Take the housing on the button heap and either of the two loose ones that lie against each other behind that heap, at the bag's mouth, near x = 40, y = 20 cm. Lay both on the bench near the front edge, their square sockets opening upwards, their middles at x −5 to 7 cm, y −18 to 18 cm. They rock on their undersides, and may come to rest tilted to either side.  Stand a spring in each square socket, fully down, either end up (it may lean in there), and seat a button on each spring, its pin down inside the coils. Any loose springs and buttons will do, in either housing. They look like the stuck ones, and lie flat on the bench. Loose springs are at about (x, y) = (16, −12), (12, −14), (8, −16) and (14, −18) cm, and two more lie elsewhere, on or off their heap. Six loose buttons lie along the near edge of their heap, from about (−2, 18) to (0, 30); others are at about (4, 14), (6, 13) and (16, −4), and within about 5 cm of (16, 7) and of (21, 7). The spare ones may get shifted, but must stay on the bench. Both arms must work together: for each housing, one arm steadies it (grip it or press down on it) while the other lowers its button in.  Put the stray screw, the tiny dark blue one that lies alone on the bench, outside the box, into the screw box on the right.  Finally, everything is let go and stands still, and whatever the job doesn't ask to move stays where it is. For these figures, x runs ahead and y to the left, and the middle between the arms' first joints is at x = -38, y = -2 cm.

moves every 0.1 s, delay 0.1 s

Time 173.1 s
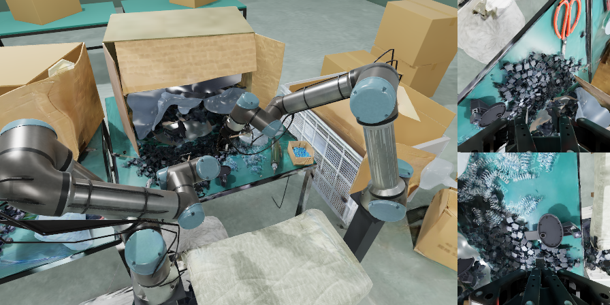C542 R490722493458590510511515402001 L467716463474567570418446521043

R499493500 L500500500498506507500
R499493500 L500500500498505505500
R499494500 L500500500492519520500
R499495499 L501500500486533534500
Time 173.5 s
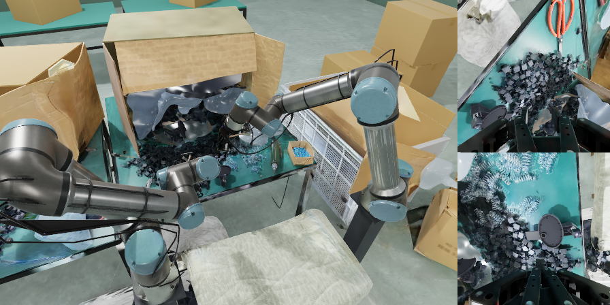C542 R490721493460591511510516402001 L467716463474567570423442526043

R500496499 L501500500487531532500
R500496499 L501500500490524525500
R500497500 L501500501494515515500
R500498500 L501500501497508508500
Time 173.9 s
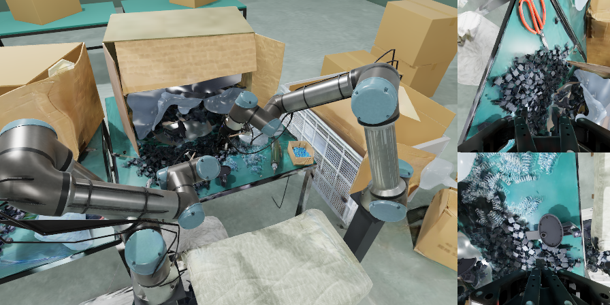C542 R490720493460591511510517402001 L467716463474567569445431546043

L501500501499504504500
hold
hold
hold
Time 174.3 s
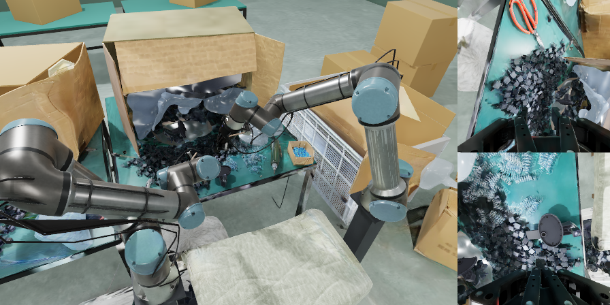C542 R490720493460591511510517402001 L467716463474567569453428551043

hold
hold
hold
R501502502501499499500
R504507506503497496500
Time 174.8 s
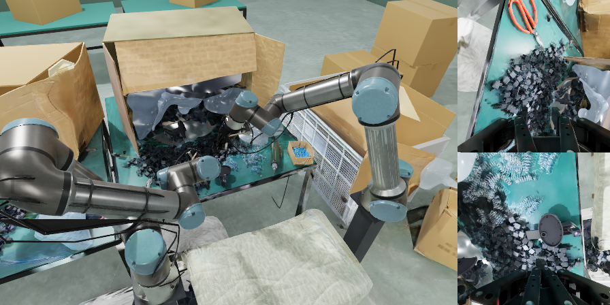C542 R490720493460591511510517402001 L467716463474567570453428551043

R510515513506493492500
R517525521509488486500
R524534529512482481500
R531540535514477476500
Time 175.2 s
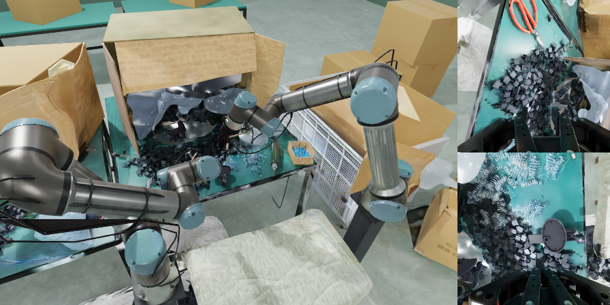C542 R492722495464592513516520404001 L467716463474567570453428551043

R538544540515473471500
R543546543515469468500
R547545544513467465500
R549542543511465464500
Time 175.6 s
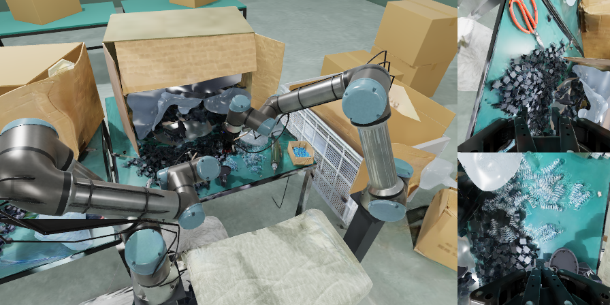C542 R499731503479596519538525411001 L467716463474567570453428551043

R549538541509465464500
R546533537506467466500
R542527532504470469500
R535521526502475474500
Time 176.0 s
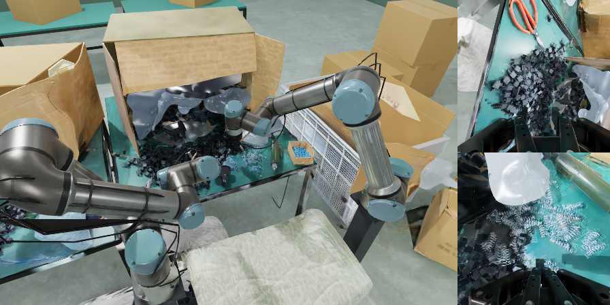C542 R512742514504597526570515431001 L467716463474567570453428551043

R526515519501482480500
R517510513500488487500
R510506508500493492500
R505504504500496496500
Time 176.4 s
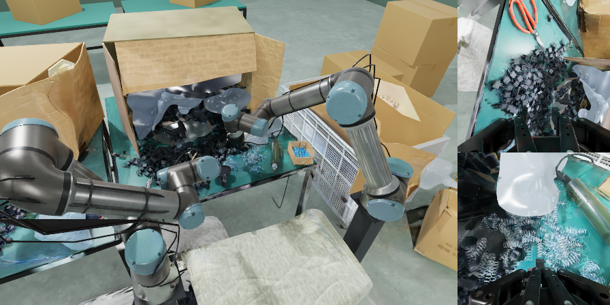C542 R519745519517594529583502444001 L467716463474567570453428551043

R503502502
R502502501
R501502501
R501502500
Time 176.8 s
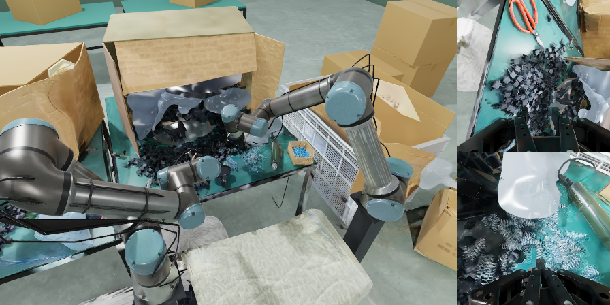C542 R520746520518594529584500446001 L467716463474567570453428551043

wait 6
R500500501
R500500502
R501501502
R501501503
R502502503
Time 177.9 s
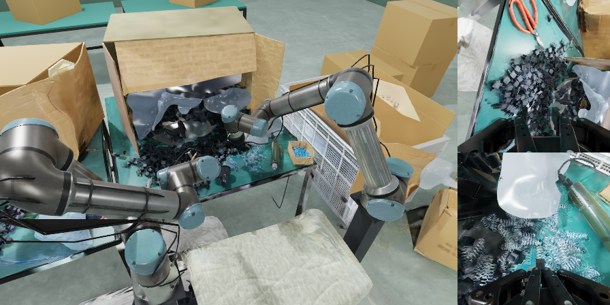C542 R520746520518594529584500446001 L467716463474567570453428551043

R502502503
R502503503
R502503503
R502503503
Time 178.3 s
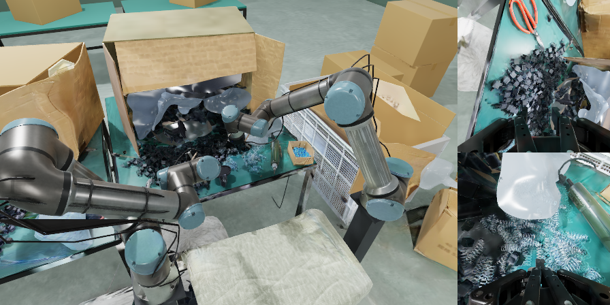C542 R520747521518594529584500446001 L467716463474567570453428551043

R502502503
R502502503
R502502503
R501502503
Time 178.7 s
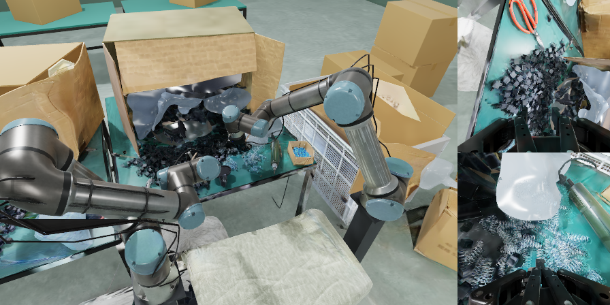C542 R521747522518594529584500446001 L467716463474567570453428551043

R501503503
R501503504
R502502503
R502502503
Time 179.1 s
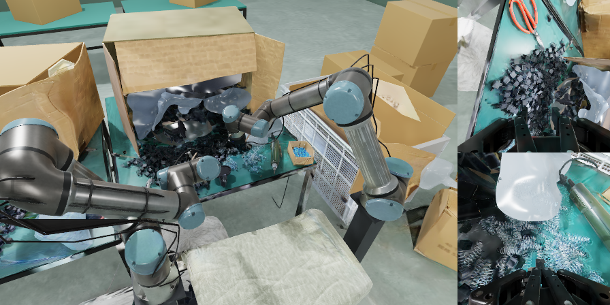C542 R521748522518594529584500446001 L467716463474567570453428551043

R502502503
R502502503
R502503503
R502503504
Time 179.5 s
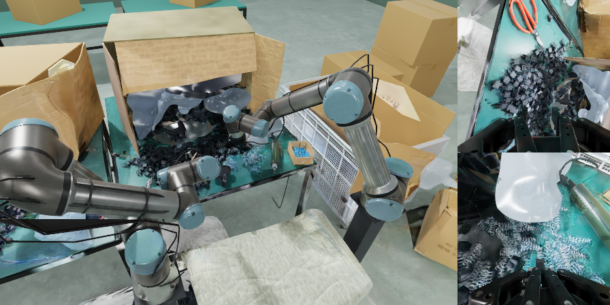C542 R521748523518594529584500446001 L467716463474567570453428551043

R502503504
R502502504
R501502503
R501502503
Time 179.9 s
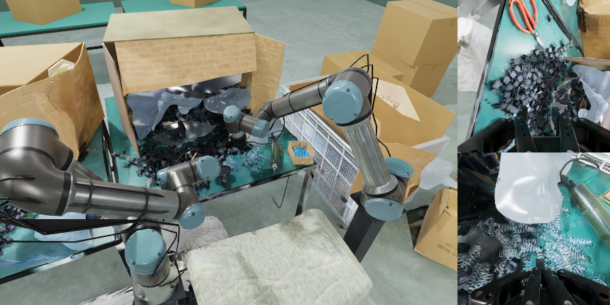C542 R522749524518594529584500446001 L467716463474567570453428551043

R501503503
R502503503
R502503503
R502503503
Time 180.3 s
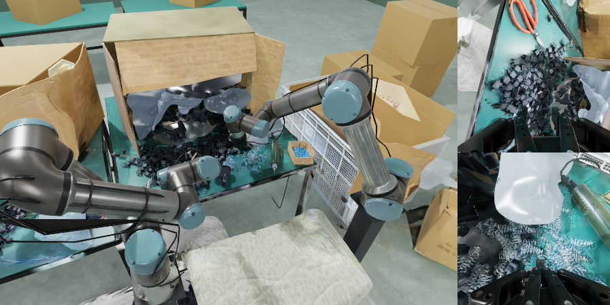C542 R522750525518594529584500446001 L467716463474567570453428551043

R502503503
R501502503
R501503502
R501503502
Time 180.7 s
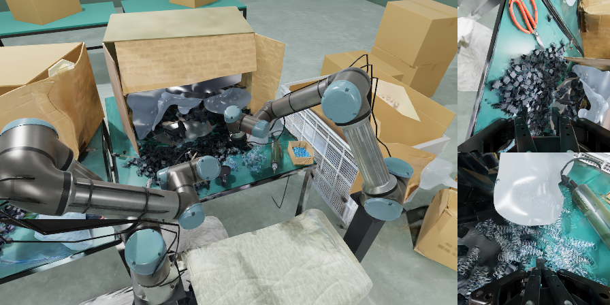C542 R523750525518594529584500446001 L467716463474567570453428551043

R501504501
R501504501
R501504501
R500504501
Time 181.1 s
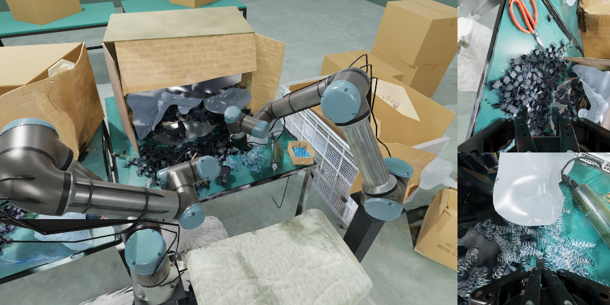C542 R523751526518594529584500446001 L467716463474567570453428551043

R500504501
R500504501
R500504500
R500504500
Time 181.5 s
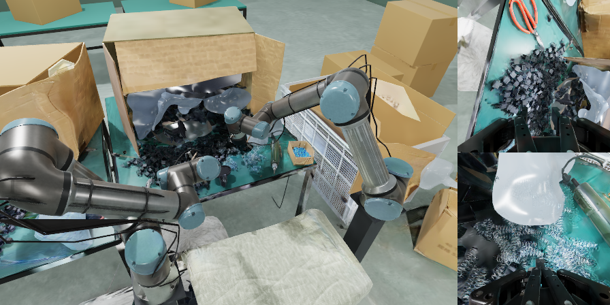C542 R523752526518594529584500446001 L467716463474567570453428551043

R500504500
R500504500
R500503500
R500502500
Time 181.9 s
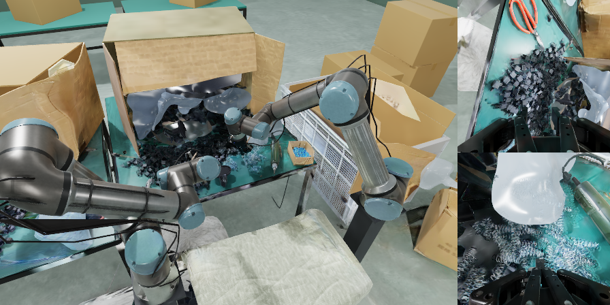C542 R523753526518594529584500446001 L467716463474567570453428551043

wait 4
R499501498
R499501498
R498500497
R498500496
R497500495
R500500500
R500500500
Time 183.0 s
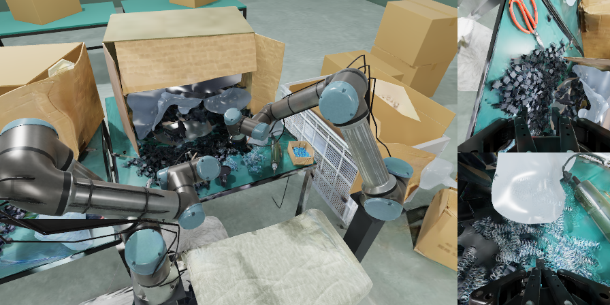C542 R523753525518594529584500446001 L467716463474567570453428551043

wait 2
R499499499
R498498498
R496499495
R494499492
R493499490
R492499489
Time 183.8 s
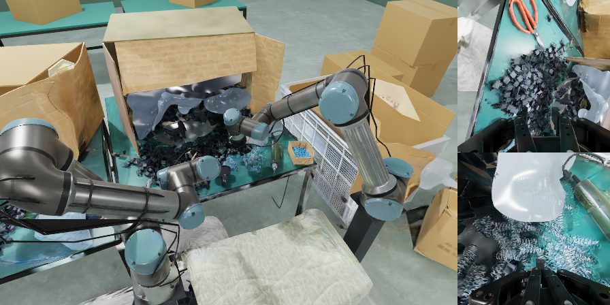C542 R522753524519594529584500446001 L467716463474567570453428551043

R492499490
R493500490
R494500491
R494499492
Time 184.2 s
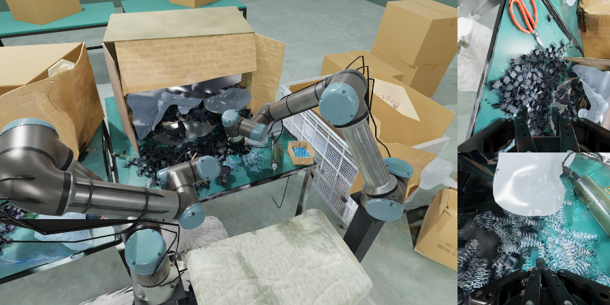C542 R520753522519594529584500446001 L467716463474567570453428551043

R494499493
R495499494
R495499495
R495499495
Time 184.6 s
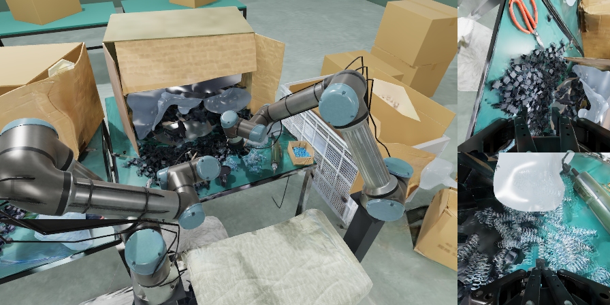C542 R519753520519594529584500446001 L467716463474567570453428551043

R496498495
R496498496
R496498496
R496499497
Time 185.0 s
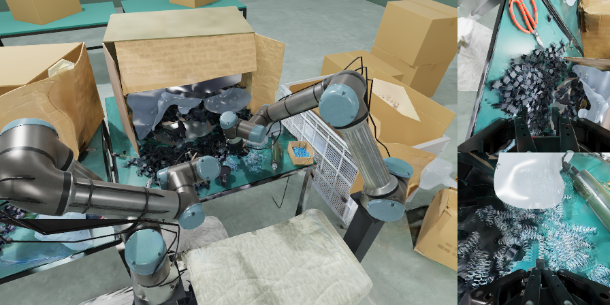C542 R518753519519594529584500446001 L467716463474567570453428551043

R497499497
R497499497
R497499497
R497499496
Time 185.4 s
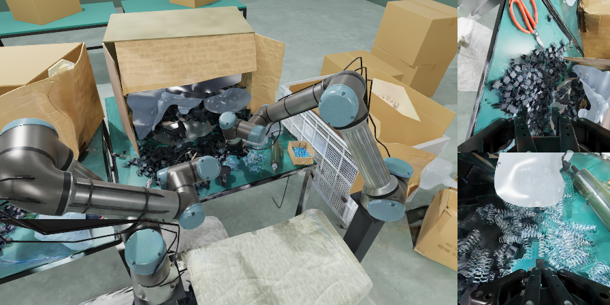C542 R518753518519594529584500446001 L467716463474567570453428551043

R496498496
R496498496
R496498497
R497499497
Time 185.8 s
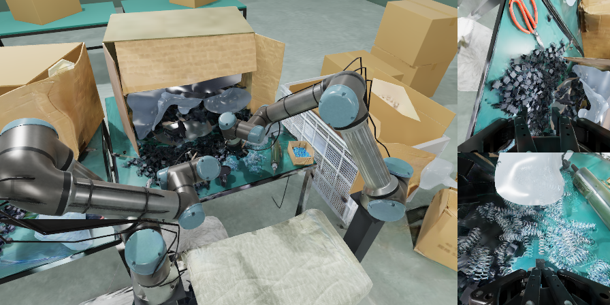C542 R517753518519594529584500446001 L467716463474567570453428551043

R498499498
R498499499
R498499499
R499499500
R499499500
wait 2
R502497502504501498514
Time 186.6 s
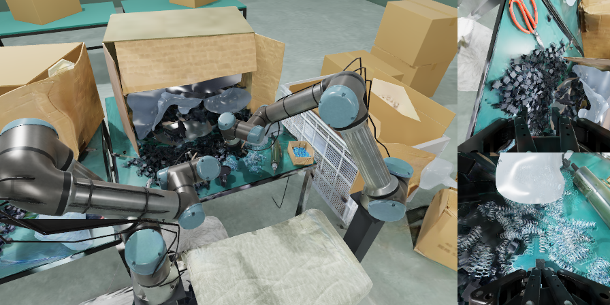C542 R516753517519594529584500446001 L467716463474567570453428551043

R504496505507501496506
R506494507510502494506
R507494508511502493506
R506495507509502494500
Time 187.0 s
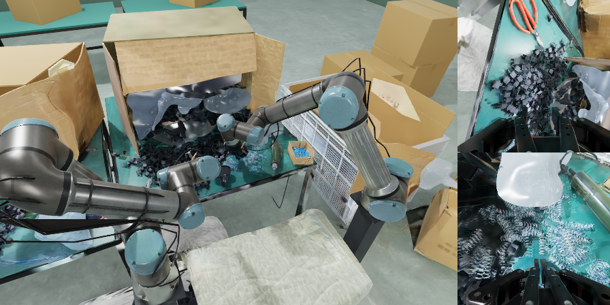C542 R517752518521592533584500445008 L467716463474567570453428551043

R506496507509502494500
R506497506509502494500
R506498506509501494500
R506498506508501494500
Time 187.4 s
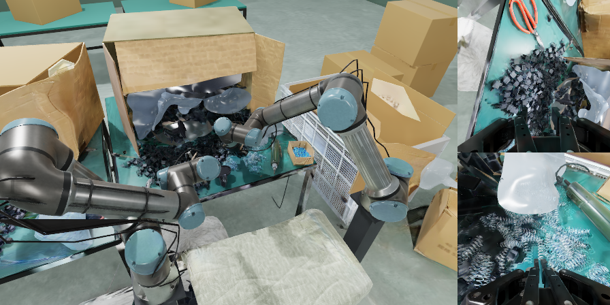C542 R518751519526588539583500444006 L467716463474567570453428551043

R505498506508501494500
R505498506507501495500
R504499505506501496500
R504499505506501496514
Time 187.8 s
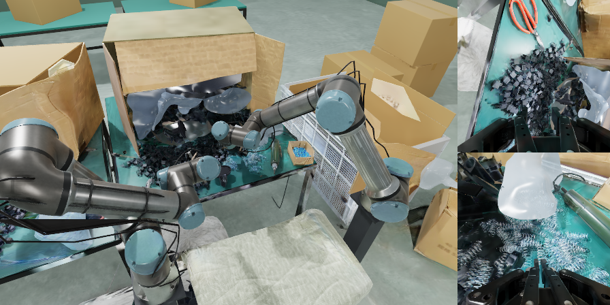C542 R520751521531584545582500443006 L467716463474567570453428551043

R504500504506501496500
R504500504505501496500
R504500504505501497500
R504500504505501497496
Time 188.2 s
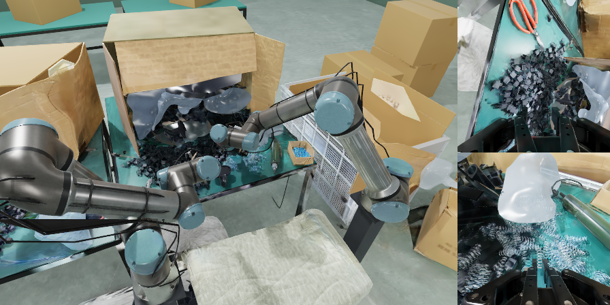C542 R521750522534580549582500443016 L467716463474567570453428551043

R503500504505501497490
R503501504505501497490
R503501504505501497490
R503501503505501497495
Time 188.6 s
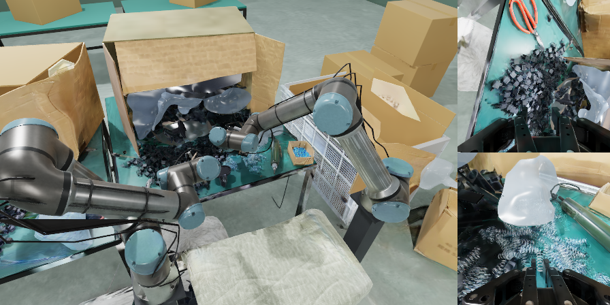C542 R521750523537578552581500442012 L467716463474567570453428551043

R503501503505501497500
R503500503505501496500
R503500503504500497500
R502500502502500498500
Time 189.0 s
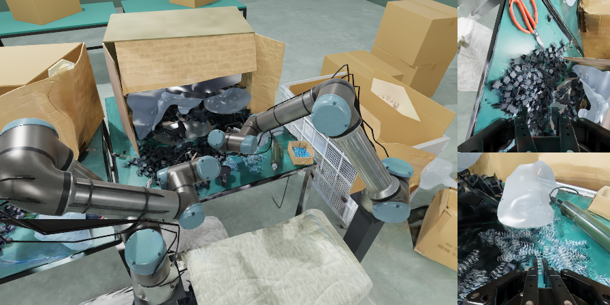C542 R522750523539574554581501441010 L467716463474567570453428551043

R502500502
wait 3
R501502500
R500503500
R500504500
R500504500
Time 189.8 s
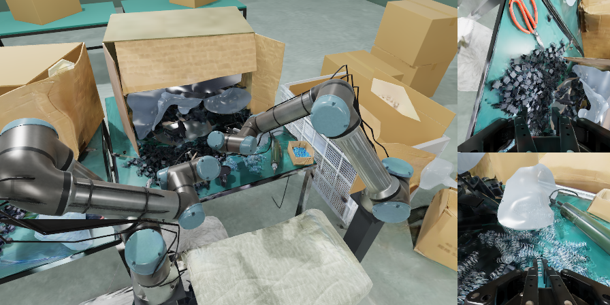C542 R522750524540573555581500441010 L467716463474567570453428551043

R500504500
R500504500
R500504500
R500504500
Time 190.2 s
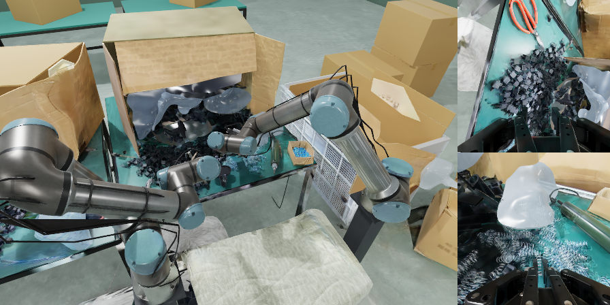C542 R522751524540573555581500441010 L467716463474567570453428551043

R500504500
R500505500
R500504499
R500503499
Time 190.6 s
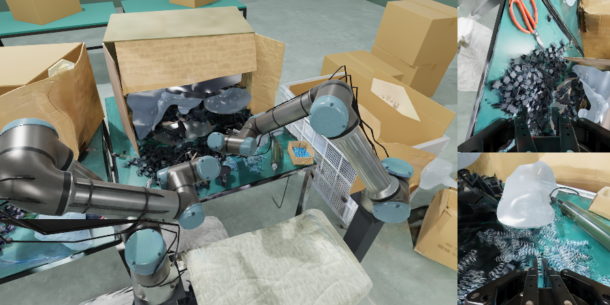C542 R522752524540573555581500441010 L467716463474567570453428551043

R500502499
R500502499
R500500500
hold
R500499500
R500498499
R500497498
R500497498
R500497498
R500496498
